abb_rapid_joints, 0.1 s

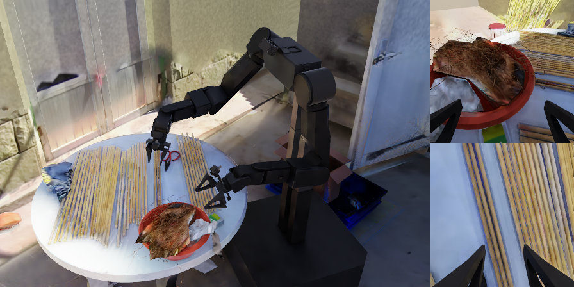R joints -37 16 27 -63 -14 48 56, 543 -128 79, 33 31 -89, 88 -43 18, 47. L joints -4 -4 2 105 5 0 -32, 443 235 144, 93 1 -37, 1 -100 1, 99. Camera 820 1425 1241, -28 -78 -56, -94 34 0
T_ROB_R: MoveAbsJ [-36.7,15.9,26.7,-62.9,-14.4,48.3,56.3], vmax, fine, tool0;
T_ROB_R: g_MoveTo 47.1;
T_ROB_L: MoveAbsJ [-4.1,-4.2,2.1,104.7,4.8,-0.4,-32.5], vmax, fine, tool0;
T_ROB_L: g_MoveTo 99.1;

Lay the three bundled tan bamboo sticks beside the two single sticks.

T_ROB_R: MoveAbsJ [-40.2,15.0,29.7,-55.3,-13.8,53.5,54.9], vmax, fine, tool0;
T_ROB_R: g_MoveTo 46.9;
T_ROB_L: MoveAbsJ [-4.1,-4.0,1.9,104.9,4.5,-0.3,-32.7], vmax, fine, tool0;
